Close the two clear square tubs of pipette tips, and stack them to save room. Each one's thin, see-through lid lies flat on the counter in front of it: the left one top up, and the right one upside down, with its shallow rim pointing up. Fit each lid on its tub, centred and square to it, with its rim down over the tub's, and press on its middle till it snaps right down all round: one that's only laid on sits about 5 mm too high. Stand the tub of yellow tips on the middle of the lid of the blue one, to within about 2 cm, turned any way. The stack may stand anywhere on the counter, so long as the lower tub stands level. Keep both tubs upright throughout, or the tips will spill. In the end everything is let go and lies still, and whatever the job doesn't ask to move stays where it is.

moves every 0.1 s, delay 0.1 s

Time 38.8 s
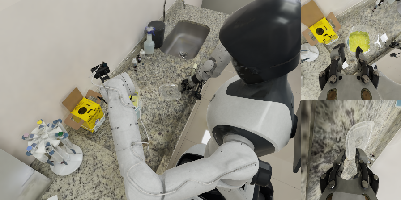C553 R549743454432573495427432493030e631629475 L461666389477578559585487551030e496647282

R494502500498501510500 L507489483503496498500
R493500500498501511500 L507489485504497498500
R495501501499501510500 L506491486503496498500
R496501501499501509500 L506492487502496498500
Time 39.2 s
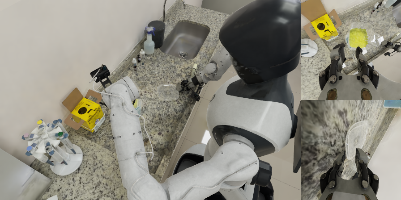C553 R546742453422562494438421494030e635637476 L463662383476576561582482555030e499646275

R499502501499501505500 L504495492e505493489
R499502501 L503496493502498498500e505493489
R497500500e496500501 L502495492502497499500
R498500500e496500501 L502496493502497499500
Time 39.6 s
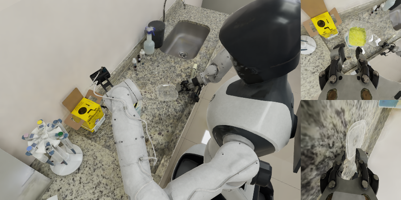C553 R545742453418557494444418495030e637641477 L465660379475574562579478558030e501644270

R499501500 L503496495502498499500
L502496494502497498500
R499501501 L502497494502497498500
L502497495502497498500
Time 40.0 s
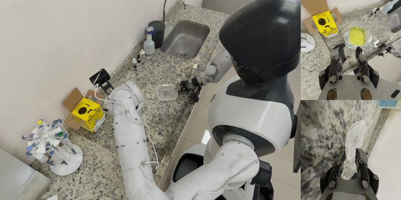C553 R544742453418557494444418495030e636641477 L466658377474573563576475560030e502644267

L502497496502497498500
L501497497503496498500
L501498497503496498500
L501500498502498498500
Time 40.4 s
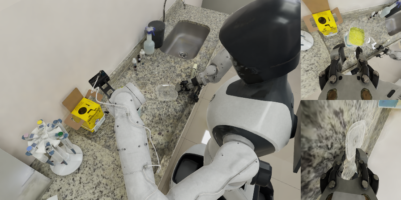C553 R544743453418557494444418495030e636641477 L467657376473572564573471562030e503645266

hold
Le502496497
Le502495498
L499499498
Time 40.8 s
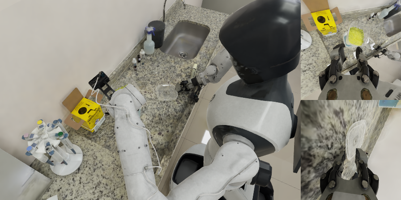C553 R544743453418557494444418495030e636641477 L467657376473571565572470563030e503645265

hold
hold
hold
hold
hold
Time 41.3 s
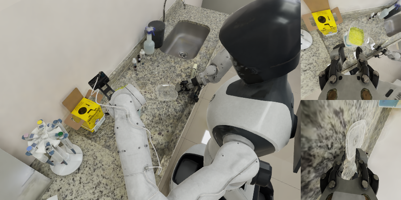C553 R544743453418557494444418495030e636641477 L467657376474571565572470563030e503644265

hold
R498500500
R497500500
R497499499
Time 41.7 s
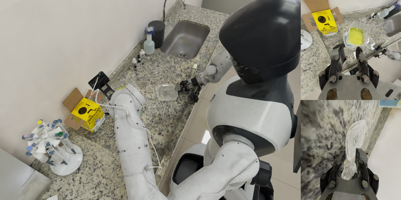C553 R544743453418557494443418495030e636642477 L467657376474571565572470563030e503644265

hold
hold
hold
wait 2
R500500499500500500470
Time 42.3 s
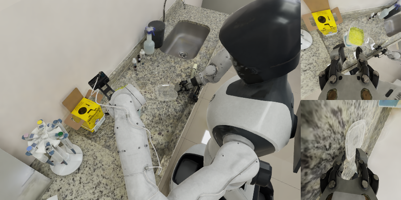C553 R543743454418557494443418495030e636642477 L467657376474571565572470563030e503644265

R500500500500500500470
R500500499500499500484
R500500500500499500494
R500500500500500500494
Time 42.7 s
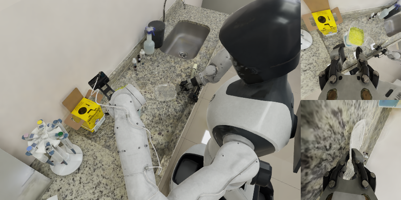C553 R543743453418557494443418495006e636642477 L467657376473571565572470563030e503644265

R500500501500500500494
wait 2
R498483500
R497467499500499502494
R488453492498494507494
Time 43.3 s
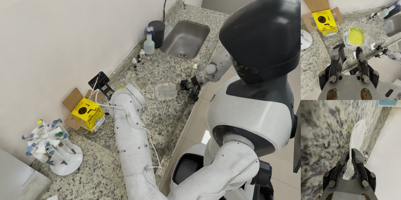C553 R543736453417556494444417495006e636636476 L467657376473571565572470563030e503644265

R484451489496492509494
R480449489496492510494
R480449488496492510494e499475490
R479449487496492511494e499478490
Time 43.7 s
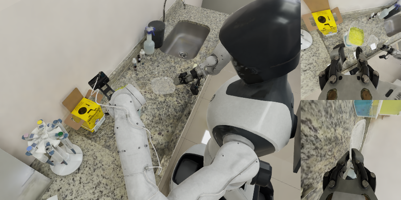C553 R535716448412543480457410496006e635625472 L467657376473571565572470563030e503644265

R479451486496492510494
R478450484496492510494
R478450484496492511494
R477451483495491511494
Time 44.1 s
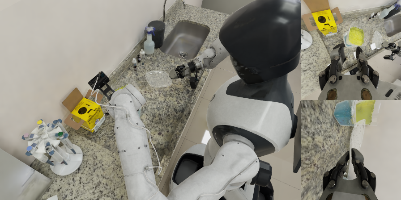C553 R527696442410528467471404498006e637620470 L467657376473571565572470563030e503644265

R476452483495492511494
R475452482496492511494
R475454479495492511494e491506505
R474456478496494509494
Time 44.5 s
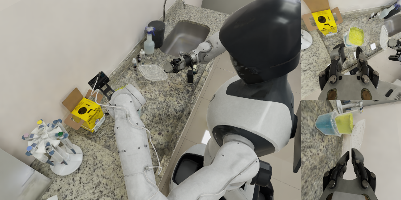C553 R517676434411511455486401503006e636621470 L467657376473571565572470563030e503644265

R474459476497495506494
R474459475499497503494
R474460475
R475461475
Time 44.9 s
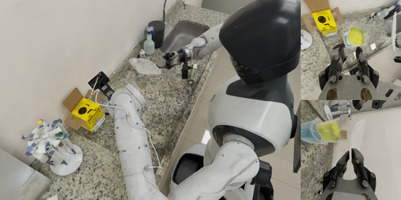C553 R507661426412506452490401505006e631619470 L467657376473571565572470563030e503644265

R476463476
R486479486e491495497
R496493495e498502501
hold
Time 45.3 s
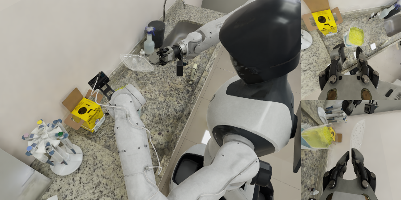C553 R500650419413506451491400504006e626614468 L467657376473571565572470563030e503644265

hold
hold
R500500500480501489494
R500500500460502477494
R500498499453503475494
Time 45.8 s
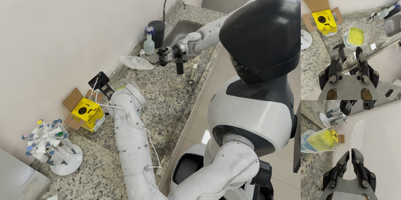C553 R500651419413507451474409533006e627618470 L467657376473571565572470563030e503644265

R500497500453503475494
R501499499454502474494e505525511
R500498500454503475494e504525510
R500498500454503475494
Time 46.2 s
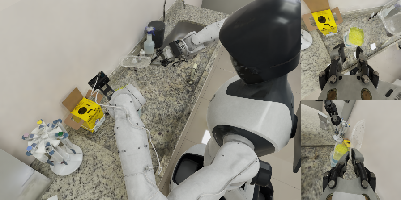C553 R499650420413506451452468582006e628626474 L467657376473571565572470563030e503644265

R500500499454502474494
R500499500454503474494
R500500501455503474494
R500500500455502474494e501517505
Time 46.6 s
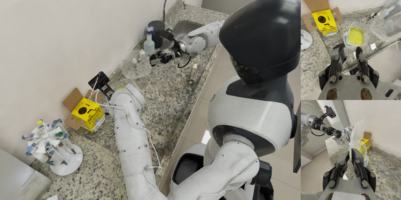C553 R499651420413506450459547578006e629631475 L467657376473571565572470563030e503644265

R500499500454503474494e501519505
R491502496469502484494
R482505491485499494494
R478507489488499496494
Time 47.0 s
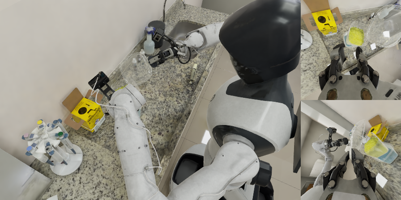C553 R496651418414503449476586546006e625635477 L467657376473571565572470563030e503644265

R479508491488499496494
R481509491489499496494
R482509492489499495494
R485509492488499496494
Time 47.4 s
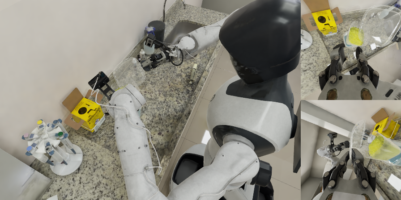C553 R489654416414500449480593532006e616634476 L467657376473571565572470563030e503644265

R487510493488499496494
R489512494489499495494
R491511495489499496494
R495507496493499498494
